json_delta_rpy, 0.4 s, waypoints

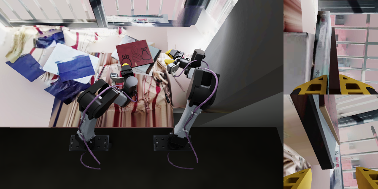R 489 -208 109, 51 85 -15, 24 3 97, 50. L 429 41 102, 97 25 -7, 6 3 100, 8. Camera -38 -43 863, 35 -2 -94, 0 -100 2

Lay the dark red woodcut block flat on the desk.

{"right": {"position": {"x": 0.3, "y": -0.1, "z": 0.4}, "grip": 0.54}, "left": {"position": {"x": -30.4, "y": 11.2, "z": 47.1}, "rotation": {"roll": 0.2, "pitch": 2.3, "yaw": -10.9}, "grip": 0.00}}
